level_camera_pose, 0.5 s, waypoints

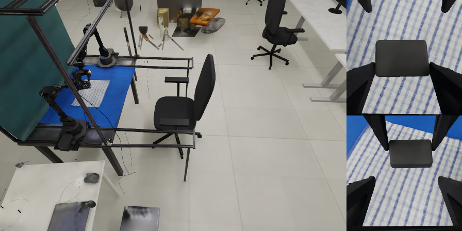R -832 1187 1355, 25 53 -81, -95 -1 -30, 66. L -814 1202 1285, -17 81 56, 96 0 29, 55. Camera 1326, 0 78 62, 100 0 0
R292797589525553419405499470066 L296801571483581556596500529055

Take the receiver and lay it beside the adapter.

R294801579527554420405499468066 L296801571483581556596500529048
